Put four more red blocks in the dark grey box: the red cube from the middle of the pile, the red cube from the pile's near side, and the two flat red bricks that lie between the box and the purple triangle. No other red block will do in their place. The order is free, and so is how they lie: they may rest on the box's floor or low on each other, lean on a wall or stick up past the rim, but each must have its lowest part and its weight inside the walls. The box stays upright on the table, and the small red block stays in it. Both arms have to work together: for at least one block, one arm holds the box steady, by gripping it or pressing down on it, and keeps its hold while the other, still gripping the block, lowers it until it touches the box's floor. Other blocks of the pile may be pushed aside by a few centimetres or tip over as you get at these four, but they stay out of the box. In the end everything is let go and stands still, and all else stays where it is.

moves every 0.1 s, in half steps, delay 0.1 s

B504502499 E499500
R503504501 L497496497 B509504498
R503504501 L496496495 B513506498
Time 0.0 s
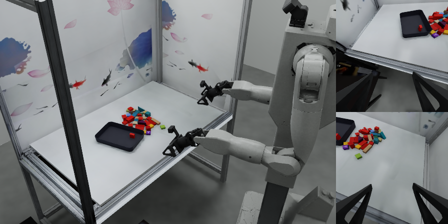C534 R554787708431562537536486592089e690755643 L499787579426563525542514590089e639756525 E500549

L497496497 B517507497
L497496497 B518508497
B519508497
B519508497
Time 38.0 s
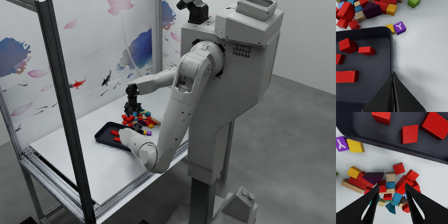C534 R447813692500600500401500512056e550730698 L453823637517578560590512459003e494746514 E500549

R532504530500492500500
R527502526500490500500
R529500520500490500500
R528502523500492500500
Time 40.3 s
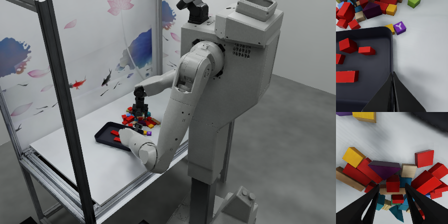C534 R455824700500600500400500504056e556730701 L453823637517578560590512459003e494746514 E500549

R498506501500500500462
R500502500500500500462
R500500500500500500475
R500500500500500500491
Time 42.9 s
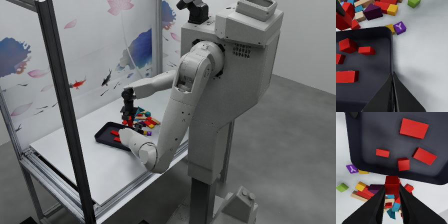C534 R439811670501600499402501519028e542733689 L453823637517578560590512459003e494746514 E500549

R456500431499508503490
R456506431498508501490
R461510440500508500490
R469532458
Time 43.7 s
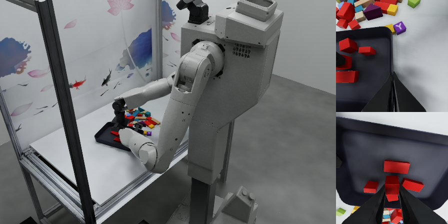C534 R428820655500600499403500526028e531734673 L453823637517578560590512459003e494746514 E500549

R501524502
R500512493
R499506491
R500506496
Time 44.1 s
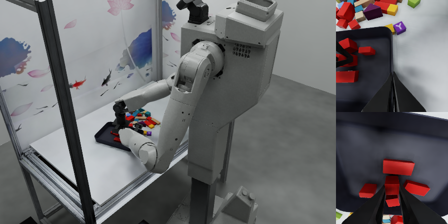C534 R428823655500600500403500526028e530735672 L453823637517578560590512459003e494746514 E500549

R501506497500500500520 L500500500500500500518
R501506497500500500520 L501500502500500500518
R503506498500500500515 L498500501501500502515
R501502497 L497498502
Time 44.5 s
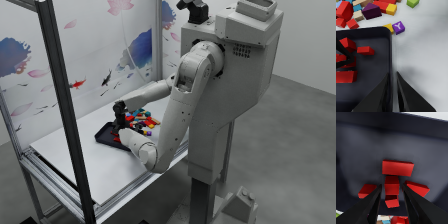C534 R428824656500600500404500526046e530735671 L453824636518578560591510459019e494746514 E500549

hold
hold
hold
R500478500 L500480500
R500456500 L502462499
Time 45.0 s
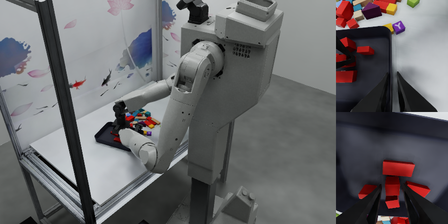C534 R429823655500600499403501526046e531735672 L454823636518578560591511459020e494745512 E500549

R504426518 L502438487
R508414544 L493424474
R508428568 L487438463
R505446574 L486460462
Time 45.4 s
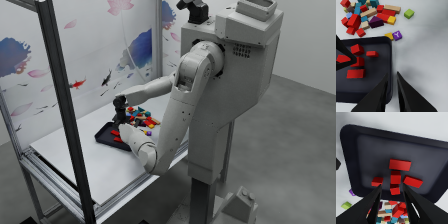C534 R430808659500600499403501525046e534733680 L452809633517578561590513459020e492743507 E500549

R505472546 L493486474
R504488518 L502498487
R499498503 L503500498
R498498497
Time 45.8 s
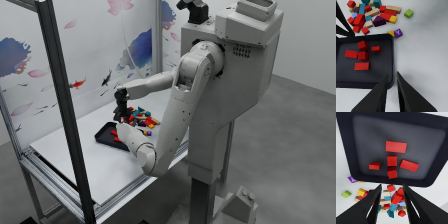C534 R431806664500600500403500526046e536732684 L451808630516578560590512459020e492741503 E500549

hold
hold
hold
hold
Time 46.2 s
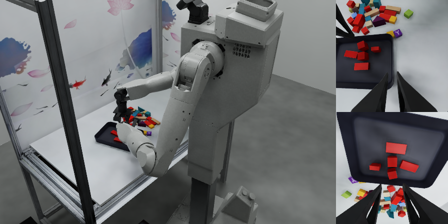C534 R431806664500600500403500526046e535732684 L451808630517578560591512459020e492741503 E500549

hold
hold
hold
hold
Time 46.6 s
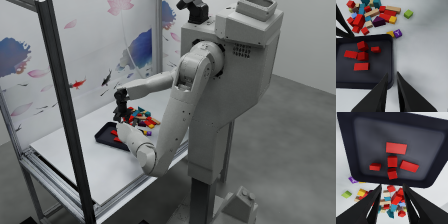C534 R431806664500600500403500526046e535732684 L451808630517578560591512459020e492741503 E500549

hold
hold
hold
hold
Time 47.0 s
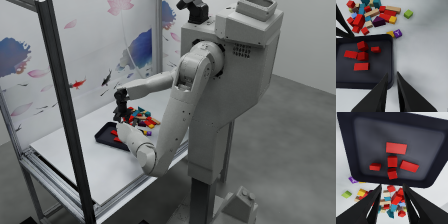C534 R431806664500600500403500526046e535732684 L451808630517578560591512459020e492741503 E500549

hold
hold
hold
hold
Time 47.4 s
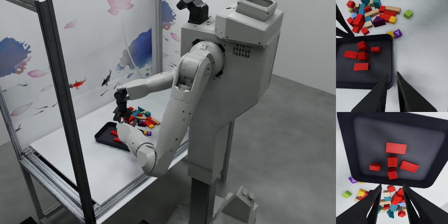C534 R431806664500600500403500526046e535732684 L451808630517578560591512459020e492741503 E500549

done
